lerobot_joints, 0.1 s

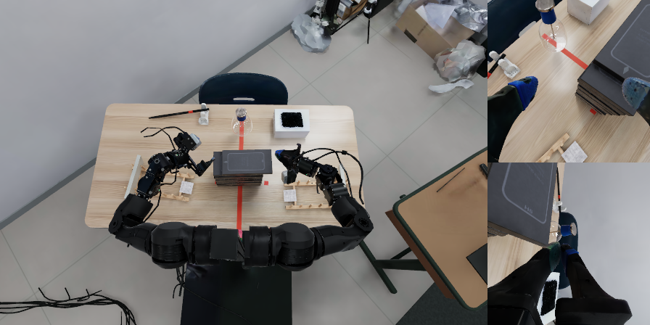R joints 30 63 -55 79 -18 -1 42, 341 -143 236, 52 81 -28, 44 3 90, 0. L joints -25 -52 31 94 -56 -29 35, 354 122 237, 52 -64 -57, -78 -63 0, 95. Camera -37 -37 1210, 33 1 -94, 1 -100 -1
{"right_j1.pos": 29.8, "right_j2.pos": 62.8, "right_j3.pos": -54.8, "right_j4.pos": 78.5, "right_j5.pos": -17.9, "right_j6.pos": -0.5, "right_j7.pos": 42.4, "right_grip.pos": 0, "left_j1.pos": -25.0, "left_j2.pos": -52.1, "left_j3.pos": 31.1, "left_j4.pos": 94.3, "left_j5.pos": -55.6, "left_j6.pos": -29.3, "left_j7.pos": 34.7, "left_grip.pos": 99}

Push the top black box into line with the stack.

{"right_j1.pos": 28.7, "right_j2.pos": 65.9, "right_j3.pos": -53.9, "right_j4.pos": 84.4, "right_j5.pos": -10.9, "right_j6.pos": 6.9, "right_j7.pos": 35.5, "right_grip.pos": 0, "left_j1.pos": -26.6, "left_j2.pos": -53.4, "left_j3.pos": 33.8, "left_j4.pos": 94.8, "left_j5.pos": -56.6, "left_j6.pos": -28.2, "left_j7.pos": 33.0, "left_grip.pos": 100}
